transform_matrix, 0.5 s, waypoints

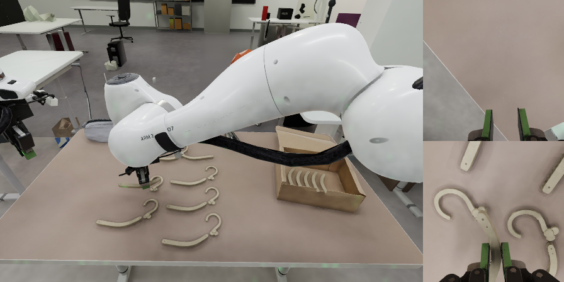R 370 195 70, 5 3 -100, -94 -34 -5, 11. L 374 506 182, 0 0 -100, -51 -86 0, 29. Camera -75 4 577, 80 -2 -60, 0 -100 3
right matrix: 0.341 -0.939 0.046 0.370 -0.940 -0.340 0.031 0.195 -0.014 -0.054 -0.998 0.070; gripper: 0.011
left matrix: 0.862 -0.507 -0.002 0.374 -0.507 -0.862 0.002 0.506 -0.003 -0.001 -1.000 0.182; gripper: 0.029

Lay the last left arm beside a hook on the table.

right matrix: 0.237 -0.970 0.051 0.370 -0.971 -0.237 0.012 0.243 0.000 -0.052 -0.999 0.063; gripper: 0.000
left matrix: 0.862 -0.507 -0.002 0.374 -0.507 -0.862 0.003 0.506 -0.003 -0.002 -1.000 0.182
